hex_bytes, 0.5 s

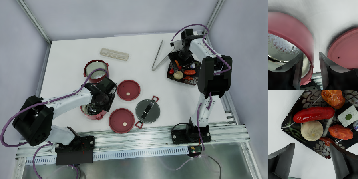R 264 800 560, -9 97 22, 92 0 39, 75. L -178 844 320, 7 97 23, 94 2 -35, 33. Camera 888, -2 89 46, 100 2 0

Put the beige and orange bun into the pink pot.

7A37F69048048017FB2A884F7F16A481780580FA00
